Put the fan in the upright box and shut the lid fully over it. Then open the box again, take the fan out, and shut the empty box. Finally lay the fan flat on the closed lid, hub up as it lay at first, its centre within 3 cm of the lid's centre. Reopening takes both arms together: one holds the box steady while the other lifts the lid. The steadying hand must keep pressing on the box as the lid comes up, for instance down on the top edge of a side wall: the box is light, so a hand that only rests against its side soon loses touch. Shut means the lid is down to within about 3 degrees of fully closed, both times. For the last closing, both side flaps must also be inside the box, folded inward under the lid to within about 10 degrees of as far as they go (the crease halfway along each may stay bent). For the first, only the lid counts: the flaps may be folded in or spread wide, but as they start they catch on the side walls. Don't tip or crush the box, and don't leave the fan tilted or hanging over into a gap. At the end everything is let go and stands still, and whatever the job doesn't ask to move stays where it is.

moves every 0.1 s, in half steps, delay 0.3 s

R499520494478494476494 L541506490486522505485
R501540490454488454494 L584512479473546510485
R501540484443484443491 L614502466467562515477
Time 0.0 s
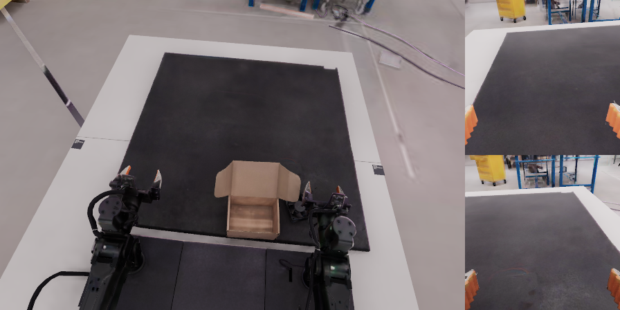C558 R575677331514511598599503486090 L432676344513510599599505487091

R498524482443478441493 L621480459471568517484
R498514480447472442490 L616470450477566516477
R500514478447468446493 L612474444477566516484
R498514476446464450491 L607476437477566516477
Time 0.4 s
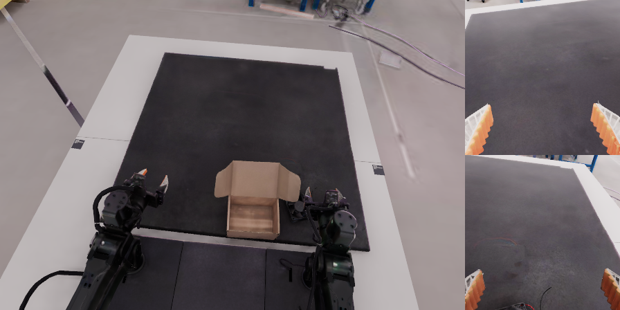C558 R576683329514530594598484490080 L444679341532525592594506466065

R494512472446458452494 L601476433477566516485
R489510471448454456490 L598476423477568516477
R489510469448450460493 L595474418477568516484
R489508467447448466490 L591468416481566514477
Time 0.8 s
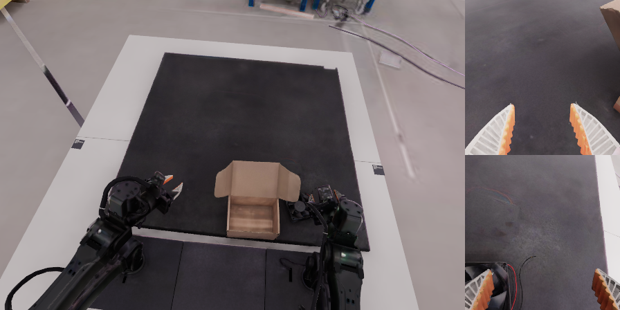C558 R578685326514552585591460510068 L461677333557540572576506436035

R487504465447444470493 L587462420485562511484
R485500463448440474489 L557468445492544505500
R483500461450436478492 L529474467498526500500
R482496459452434484489 L509480483500512498500
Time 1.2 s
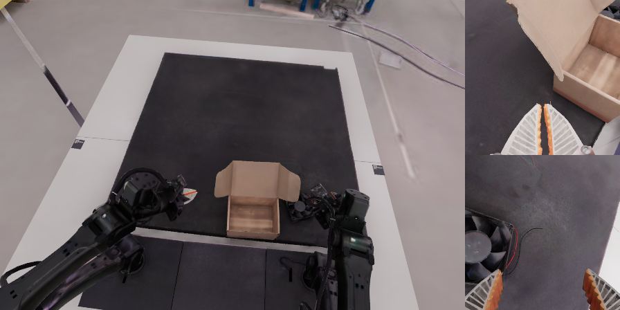C558 R578687323510571570577450539055 L477674322573553543550502414002

R482496459453432490493 L507480489502508498500
R483492461455430496490 L507476491502508498500
R481492464458430500493 L505476494504506496500
R486496473462430501490 L505478494504506496500
